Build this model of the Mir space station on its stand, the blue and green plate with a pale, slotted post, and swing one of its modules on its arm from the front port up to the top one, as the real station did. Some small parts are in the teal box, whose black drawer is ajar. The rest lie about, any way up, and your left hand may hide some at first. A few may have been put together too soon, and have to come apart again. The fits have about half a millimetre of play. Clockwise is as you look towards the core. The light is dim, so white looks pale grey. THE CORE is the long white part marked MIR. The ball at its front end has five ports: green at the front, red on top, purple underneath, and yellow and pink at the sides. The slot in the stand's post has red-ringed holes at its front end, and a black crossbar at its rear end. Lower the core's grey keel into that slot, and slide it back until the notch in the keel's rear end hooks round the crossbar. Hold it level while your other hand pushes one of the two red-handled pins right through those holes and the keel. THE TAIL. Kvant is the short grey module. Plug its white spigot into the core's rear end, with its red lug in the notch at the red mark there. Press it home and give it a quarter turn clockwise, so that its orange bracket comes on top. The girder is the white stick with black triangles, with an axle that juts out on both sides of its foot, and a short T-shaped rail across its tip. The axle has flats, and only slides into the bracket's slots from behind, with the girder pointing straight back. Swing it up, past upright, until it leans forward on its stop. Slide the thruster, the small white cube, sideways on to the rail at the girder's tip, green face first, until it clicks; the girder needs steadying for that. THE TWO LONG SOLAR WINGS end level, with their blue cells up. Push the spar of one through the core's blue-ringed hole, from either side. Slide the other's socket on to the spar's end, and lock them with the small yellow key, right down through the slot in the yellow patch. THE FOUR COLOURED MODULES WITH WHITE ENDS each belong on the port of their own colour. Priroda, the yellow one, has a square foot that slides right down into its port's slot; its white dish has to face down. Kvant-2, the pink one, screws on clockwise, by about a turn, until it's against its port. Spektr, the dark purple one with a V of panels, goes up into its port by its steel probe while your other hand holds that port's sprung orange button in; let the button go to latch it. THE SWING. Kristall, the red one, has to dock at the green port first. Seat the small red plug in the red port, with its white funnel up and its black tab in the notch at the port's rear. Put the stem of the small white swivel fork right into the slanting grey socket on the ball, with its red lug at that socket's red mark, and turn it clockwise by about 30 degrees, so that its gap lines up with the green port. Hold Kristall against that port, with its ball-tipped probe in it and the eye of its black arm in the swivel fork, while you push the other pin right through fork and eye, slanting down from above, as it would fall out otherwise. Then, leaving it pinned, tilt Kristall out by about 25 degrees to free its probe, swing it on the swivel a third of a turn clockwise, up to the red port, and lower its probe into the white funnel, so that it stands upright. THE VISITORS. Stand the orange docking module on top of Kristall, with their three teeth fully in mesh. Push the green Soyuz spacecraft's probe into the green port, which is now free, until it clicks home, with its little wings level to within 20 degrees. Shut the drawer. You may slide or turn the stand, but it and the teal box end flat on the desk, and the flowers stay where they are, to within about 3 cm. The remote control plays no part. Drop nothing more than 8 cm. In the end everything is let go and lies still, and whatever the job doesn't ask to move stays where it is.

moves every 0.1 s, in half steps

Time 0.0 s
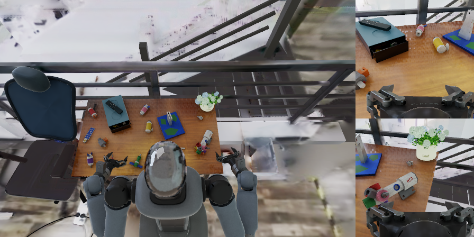C561 R573814368476559577596501529103e575767220 L410821363520560577597498476104e428779220

R497502492499492492465 L491488475506492501460
R496506483498484486465 L482474450510484501460
R492506481498482484474 L477472435510482501460e573412440
R497504490498482484491e546460503 L479468437512482501460e561398443
R498500500498480484500e559464513 L478474431510482501471
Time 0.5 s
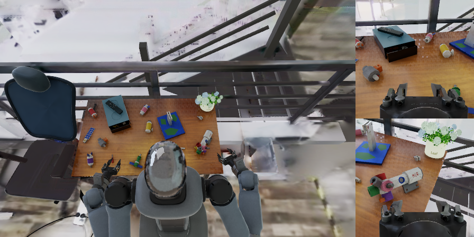C561 R572815365474563573590490541069e582761220 L405814350509552585599500489043e442762209

R504500504498480482500 L477474435510482501484
R507502509498482482500 L478476433508482501500e493332455
R508498517498482482500 L484478432508482501500e487332470
R508496519498482484500 L486478432508484501500
R508496521498480484500 L484478434510484499500
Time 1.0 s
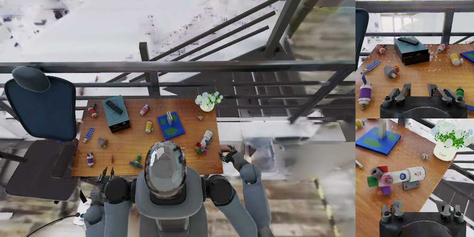C561 R573814369472569567579477556069e596756227 L400806335495541591600502505034e444727201

R510498521498480482500e562474541 L474478431510480499500e491380507
R512496521498482482500e560470541 L476482433508480499500e486390513
R511496523498478480500 L475498477506484499500
R513496528497474475500 L466512518508484499500
R515496530497474473500 L474516553508490501500e430550494
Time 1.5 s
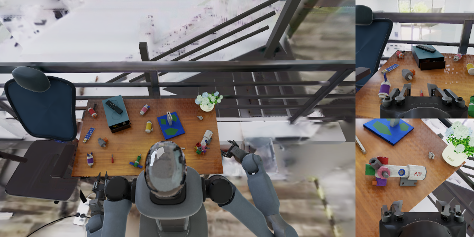C561 R575813375473575560561465571069e611750240 L391803330480534592598501521034e441716202

R514494532499474476500 L485524563e400544498
R510496519500484486500 L499514544
R512496520498484484500 L497512544
R511498523497478477500 L489522557e420548513
R508496521500484484500 L495512546e420526515
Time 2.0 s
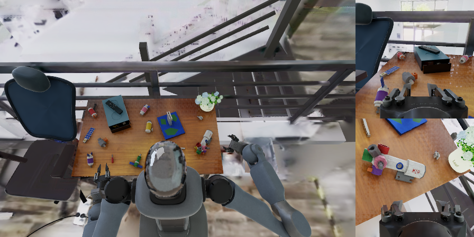C561 R577812380476580555541458581069e620744252 L389808342479533592598502522034e423726203

R508498517498484486500 L495516544
R512498521496476479500 L490524555
R510496521500484484500 L493514543
R506498517498484484500 L498506516
R502500518497476477500
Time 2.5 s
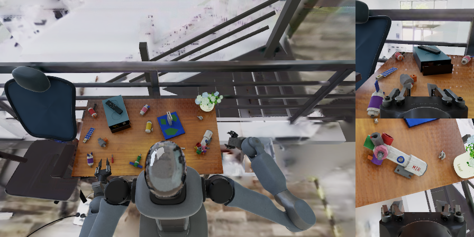C561 R579812385480585549519454587069e626738264 L388811351479533592598501521034e413735206

R486500516497472473500
R473506505497472475500
R464506500497472475500 Le490494503
R464508498497472475500 Le490492503
R462508498497470475500
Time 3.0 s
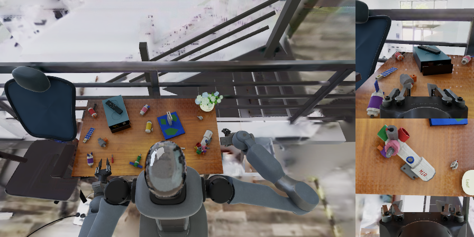C561 R572813387489589544486455588069e631730281 L388811351479533592598501521034e411735206

R462508498495472473500
R462506498495472473500
R462506498497470475500
R466508498497472475500
R464508498497472475500
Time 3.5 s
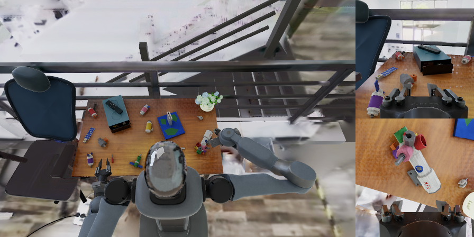C561 R564815388500592540455464582069e631722301 L388811351479533592598501521034e411735206

R464508498497472475500
R464508498495472473500
R464508498495472473500
R466506500497470475500e467478589
R468508498497472475500e464482584
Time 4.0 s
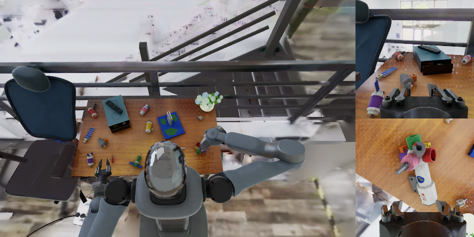C561 R556816388512591539429480568069e624714324 L388811351479533592598501521034e411735206

R466506498497472473500
R464506500497472473500
R464508500495472475500
R481516504496482483500
R497522510499492492500
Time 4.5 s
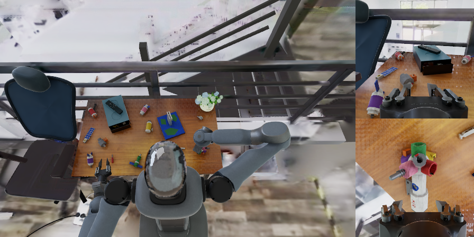C561 R549819388521589540415497552069e613709343 L388811351479533592598501521034e411735206

R505524509
R503518508500498498500
R503514506
R502512504
R501512506500498498500
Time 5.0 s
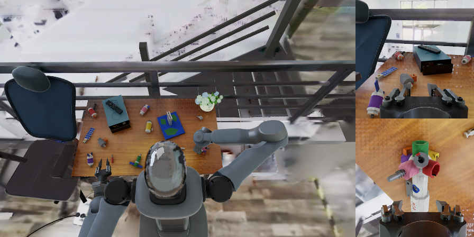C561 R550822390522589540414498551069e611711345 L388811351479533592598501521034e411735206

R499512506
R500512504
R502508504500498498500
R502504502
hold
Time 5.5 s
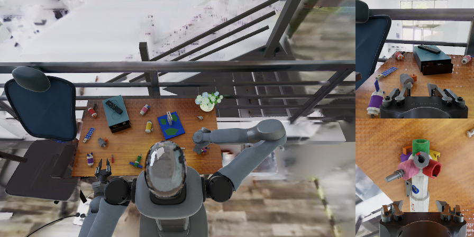C561 R550824391523588541413499550069e610711347 L388811351479533592598501521034e411735206

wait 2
R501514506 L506528497492500497500
R503528512500498502500 L513558491486500496500
R505524513 L513548495488500497500
R507520509 L513546495490500499500
R505518511 L512546497490500499500
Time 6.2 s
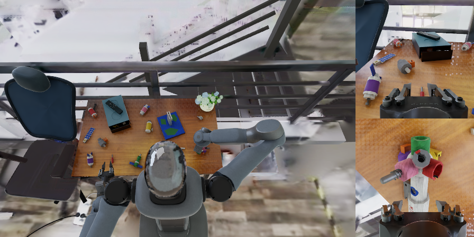C561 R550829393521589541413498549069e610713347 L390821350480541589598501522034e409737207

R505518509 L511546495488500497500
R503512508e506522497 L506528499492500499500
R502510504e507524495 L506524503e508522501
R502508502 L506524503498500500500e508526501
R502506502 L502522500
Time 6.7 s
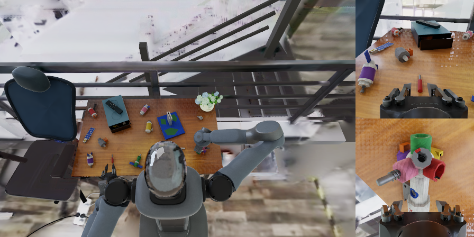C561 R551832394521589541413498549069e610717347 L392830349480547586598501522034e408742208

R502504504 L502516502
R502504504 L502514502498500500500
R500504504 L500512502
R500504502e507516495 L502510504
R500504502e507516495 L502512502
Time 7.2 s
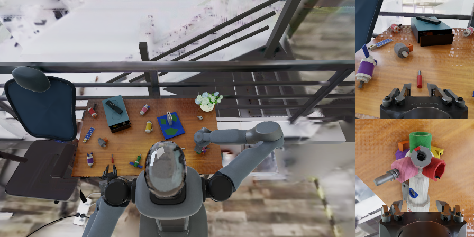C561 R551833395521589541413498549069e611719347 L392834349480548585598501522034e408745209

R502504500 L502510502498500500500
L500506502
R502500502500500500460 L500500504
R502500500500500500460 L502498504
R500500500500500500460
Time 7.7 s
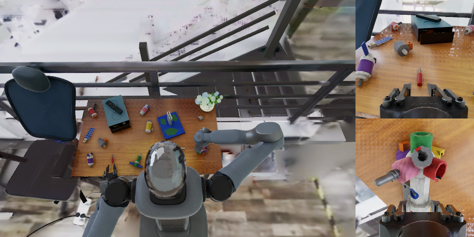C561 R551833395522589541413499549046e611720347 L392836349480549585598501522034e408746209

R500500500500500500460
R500500500500500500460
R500500500500500500460
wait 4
L498508514
L497516524500504500500
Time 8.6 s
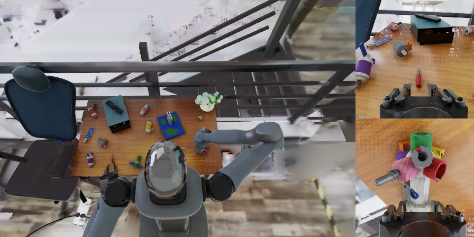C561 R551833395522589541413499549046e611720347 L392836351481549585598501522034e407748210

L495518526
L494518519
L497510512
L495508507
L497510508
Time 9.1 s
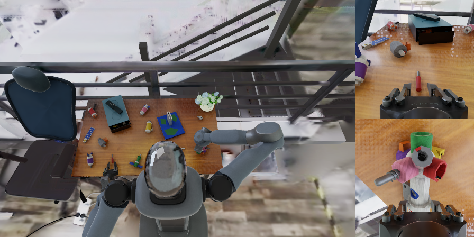C561 R551833395522589541413499549046e611720347 L392839355482549585598501520034e404753213

L497510510500502500500
L497508508
L495508507
L497508508
L499508506
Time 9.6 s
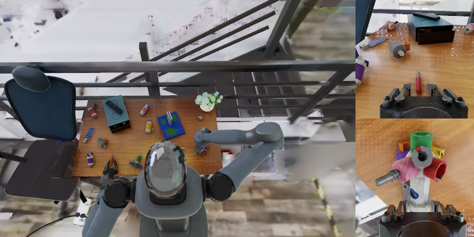C561 R551833395522589541413499549046e611720347 L391840358483549586598501519034e403755214

L498506502498500498466
L498504500498500498466
L496500500500500500477
L498500500500500500489
L498500500500500500489
L498500500500500500489
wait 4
R498470502 L502472500500502502490
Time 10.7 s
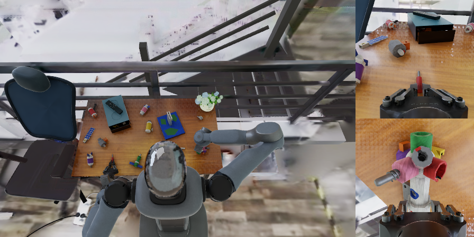C561 R551833395522589540413499549046e611719346 L391840358483550585598501519011e402755215

R494442503500498502490 L505444505
R468436518503488510490 L531444524504514504490
R449450524504482519490 L554462539505526507490
R455466521504486517490 L547480532505522505490
R455466523504486515490 L546484534505520505490e480512516
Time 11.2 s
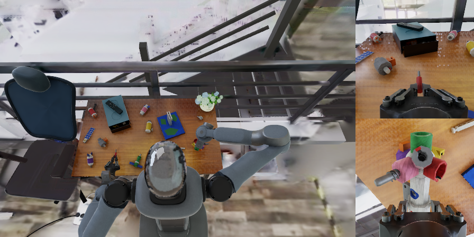C561 R543822398508590543409489539046e615715341 L399831364493547588600505505011e397752217

R443464524504480519490 L556484539503526506490
R449464526504482519490 L552484536503524506490
R453466525504484517490 L554482537505524507490
R446462530504482519490 L560484539505528507490
R451464526504484519490 L552484536504524504490
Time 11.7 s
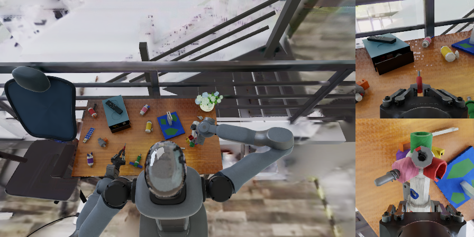C561 R529814403485589544406473523046e617715337 L413827374511544589598511483011e388756225

R452462529504484519490 L550486536503524506490
R444462528504482519490 L558484539505528507490
R452462531504484517490 L550486536503524506490e471524539
R450464528504484519490 L550488534503524506490e473524543
R444462530504482521490 L558484539505526507490
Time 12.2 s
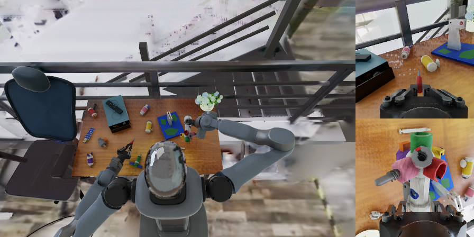C561 R515805409464583542410458507046e618714337 L426823383528542586591517462011e379760236

R451466526504484517490 L548486536505524507490
R453466527504484517490 L550486536503524506490
R444464528504480521490 L554486539503526508490
R452466529502484518490 L550484536505524507490
R452466529502484516490 L548488536505524507490
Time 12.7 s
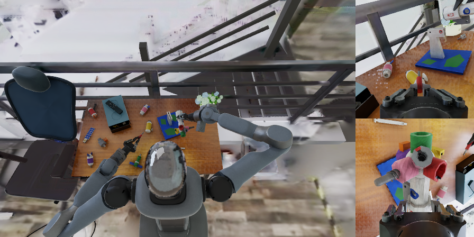C561 R502797414445575536418444491046e616715340 L440819392545541580579524443011e370764252

R444462528504482519490 L554488539503526508490
R452466529504484517490 L548486538503524508490
R452472529502484516490 L548484538505524507490e490526567
R446472530504482521490 L552486540505526507490e496534572
R453474527504484519490 L546486538505522507490
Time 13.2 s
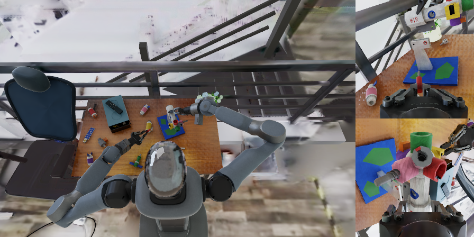C561 R490790419429565527430432478046e611716346 L452816400558542570564530429011e366769268

R478506518501492508490e481502522 L546486538505524507490
R491528511e486502515 L550488538503524506490
R498536504 L544486539503520506490
R498518504 L527492523502512504490
R498504502 L522494519504510502490
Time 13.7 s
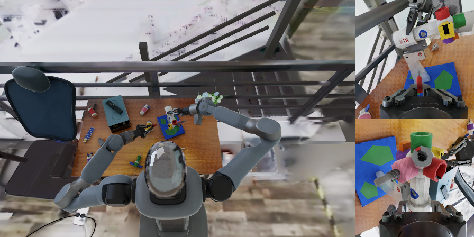C561 R487796421426563525433430475046e608718350 L463812409568543559547536420011e367776285

R498494504 L526496517502512502490
R496494502 L524494517502512502490
R496494502 L518494516502510502490
R496494502 L517498512502508502490
R498494502 L513498510
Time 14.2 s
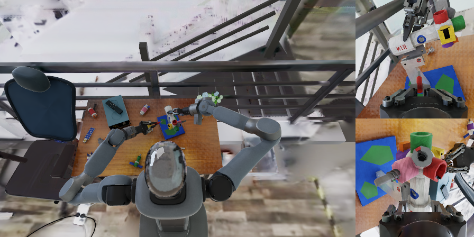C561 R487796421426563525433430475046e608718350 L468811412572544554540538417011e369778293

R498494502 L513498506500504502490
R498496502 L513500506500506502490
R498496502 L511498507
R498496502 L509500507502504500490
R498496502 L510500503
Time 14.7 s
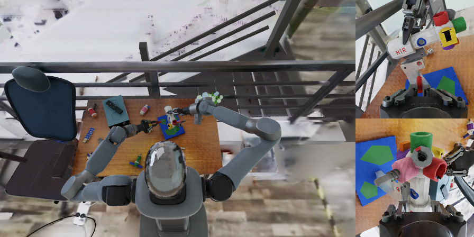C561 R487796421426563525433430475046e608718350 L470810414573544552536539415011e370779296

R498496502e498488502 L506500503
R498496502e498488502 L506502499
L504504498
L504502498
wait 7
R500504500500500502490
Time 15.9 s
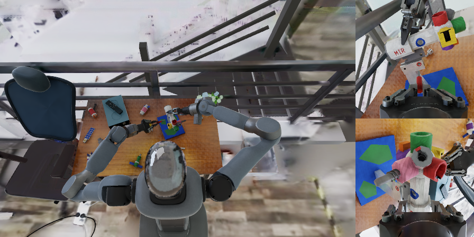C561 R486795422426562525433430475046e608717350 L471810414573544552536539415011e371780297

R500510500500500504490
R502516500
R504516500
R504518498
R504518496
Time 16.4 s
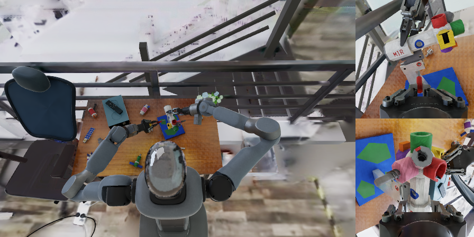C561 R486796422424560526435428475046e608718350 L471810414573544552536539415011e371780297

R500500500500500500490
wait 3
R502498500
R502494498
R504494498
R505496495500500498490
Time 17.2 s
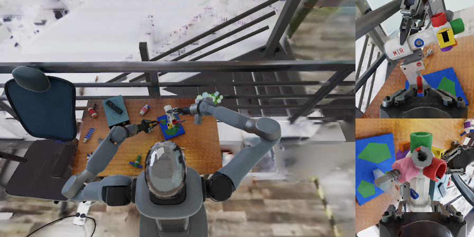C561 R486795422424560526435429475046e608718350 L471810414573544552536539415011e371780297

R503498494
R500498496
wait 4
R500506500
R500510500
R500512500
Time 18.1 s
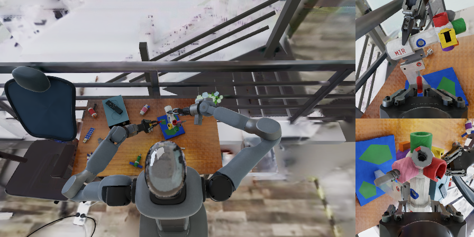C561 R487796422425561525434429475046e608718350 L471810414573544552536539415011e371780297

R500512500
R498512500
R498514502
R498510502
R500510502
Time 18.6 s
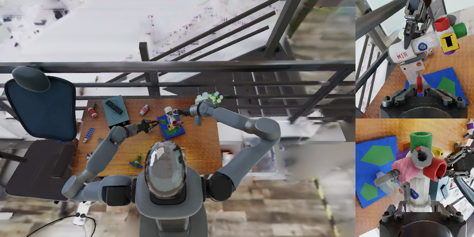C561 R487798422425561525434429475046e608719350 L471810414573544552536539415011e371780297

R500510502
R500514500
R498510500
R498508502
R498506502
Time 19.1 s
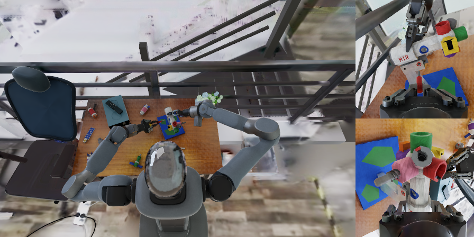C561 R487800421425561525434429475046e608719351 L471810414573544552536539415011e371780297

R500504502
hold
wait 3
R498502504
R495500509
R495498509
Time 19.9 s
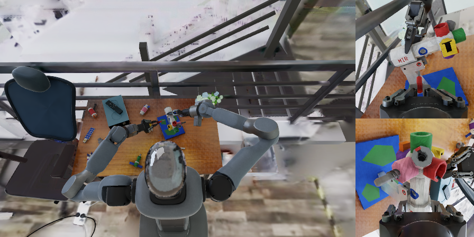C561 R486801423425561525434429475046e607720352 L471810414573544552536539415011e371780297

R495498509
R495498511
R495498511
R497500512
R497500508
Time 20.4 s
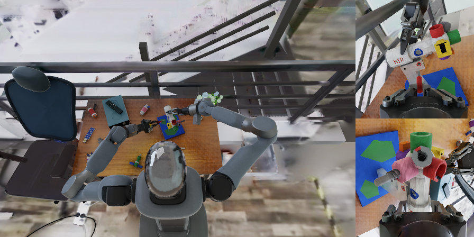C561 R485801425425561525434429475046e605720353 L471810414573544552536539415011e371780297

R498500504
hold
R500500500
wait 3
L510502503
L519502506500502502490
L519502508
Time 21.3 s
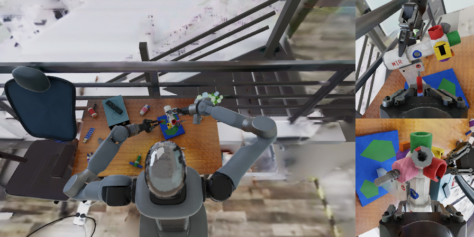C561 R485801425425561525434429475046e605720353 L473810414573544551535540415011e372781298

L509500505
L508504503
L510504503
L510502503
L507504505
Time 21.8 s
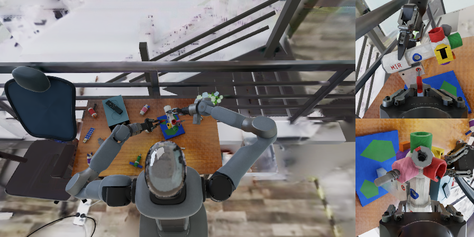C561 R485801425425561525434429475046e605720353 L476810416574545551535540415011e373783300

L507504505
L507504505
L504502504
hold
hold
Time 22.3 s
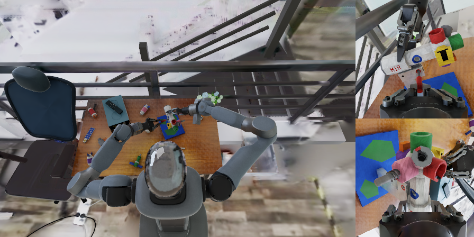C561 R485801425425561525434429475046e605720353 L477811416574545551535540415011e374784302

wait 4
L502500500
L504500502
L506500503
L506500503
L508500503
L510500503
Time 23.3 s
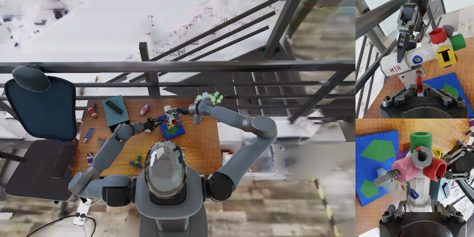C561 R485801425425561525434429475046e605720353 L479811417573545551535540415011e375784303

L512500503
L512500503
L512500503
L508500501
L508500501
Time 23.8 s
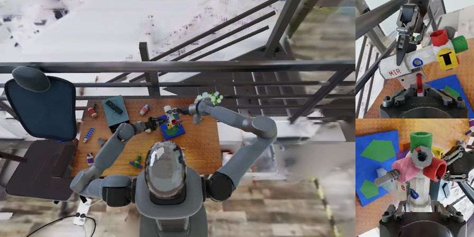C561 R485801425425561525434429475046e605720353 L481811418573545551535540415011e377786304

L510500503
L512500503
L508500501
L504500500
L506500501
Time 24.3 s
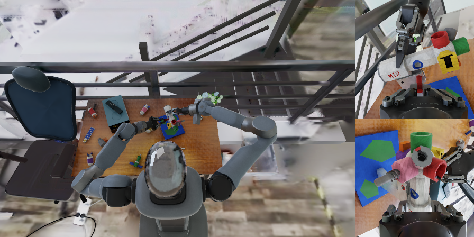C561 R485801425425561525434429475046e605720353 L483811419573545551535540415011e378786305

L506500501
L506500501
L504500500
L504500500
L500500500
hold
L498500498
L498498498
hold
R500500500500500500514 L498498498500500500514
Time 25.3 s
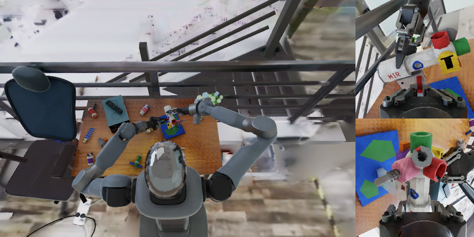C561 R485801425425561526434429475046e605720353 L483811419573545551535540415012e378786306

R500500500500500500511 L498498498500500500512
R500500500500500500510 L498498498500500500510
hold
hold
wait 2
R515490494 L480488486
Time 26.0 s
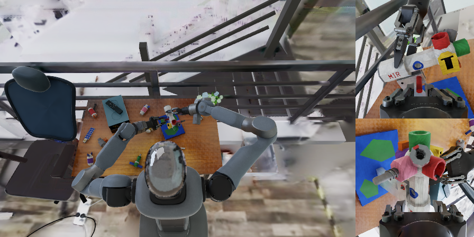C561 R486800425425561526434429475056e606720353 L482810418573545551535539415022e377785305

R529478489 L459476473
R535470490 L448476466503504506533
R534470488 L448484462505508513533
R519484492 L444492461508512519523
R506496497 L442498461509514523506
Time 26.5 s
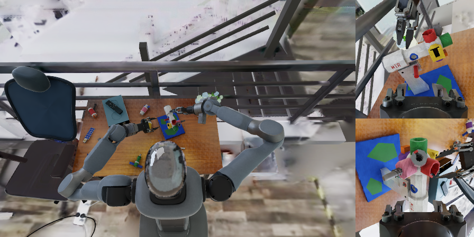C561 R492795423424560526435429475056e611717347 L468806410571550549526546415054e367774297

L453502468508512521500
L453500468508512521500
Re496486504 L446500463509514523500
Re496486504 L451500470508512521500e475452473
L453502468508512521500e479448473
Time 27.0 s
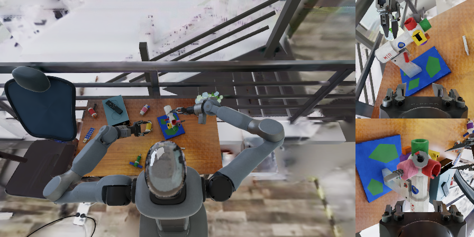C561 R493795423425561526434429475056e610716347 L456806403566559546509555417054e359761292

R498498500 L446502463509514523500
R496498500 L451502470508510521500
L451502468508512521500
L444502463509514523500
L451502470506512519500
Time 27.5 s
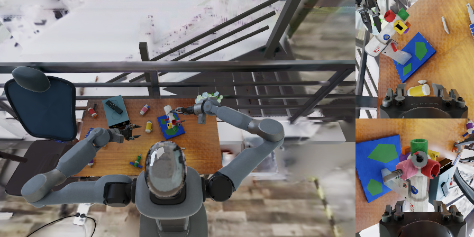C561 R493795423425561526434429475056e610716347 L441806395558568545487562423054e353729287

L454508462504512521500
L442508459507512525500e530322520
L448508462505512523500
Re496488502 L452504464506512521500
Re496486504 L442502465507514523500
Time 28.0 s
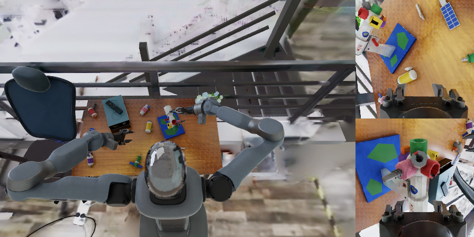C561 R492795423425560526434429475056e610715348 L428807386548576543466562429054e359694289

L451500470508510519500
L449502468508510519500
L444506461507514523500
L451506470506510519500
L453508470506510519500
